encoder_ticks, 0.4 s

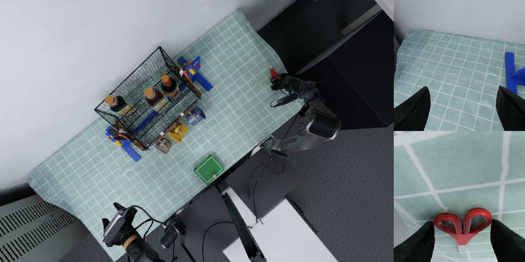R joints -61 101 -40 64 24 76, 238 -540 18, 51 -13 -85, 23 97 0, 52. L joints 10 42 -47 5 42 -6, 238 357 300, 79 26 -56, 27 -96 -5, 58. Camera 252 -44 1085, 3 -2 -100, -63 -78 0
1354,3200,1591,2773,2326,2915,52,2167,2528,1514,2108,2530,1978,58

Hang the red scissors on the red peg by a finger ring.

1352,3159,1573,2656,2361,3036,11,2167,2528,1514,2108,2530,1978,60
